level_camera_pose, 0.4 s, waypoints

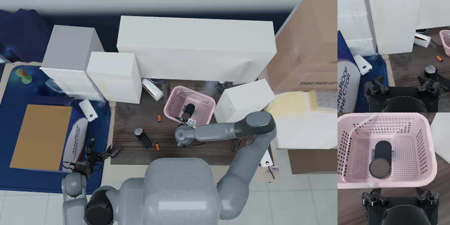R 132 1324 353, 16 91 37, 92 0 -39, 89. L -359 1181 225, 18 61 77, 97 0 -23, 89. Camera 1384, 0 95 32, 100 0 0
R533831338516591537592500461089 L410795306518561577597500477089

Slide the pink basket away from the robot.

R533831348516591538592500461089
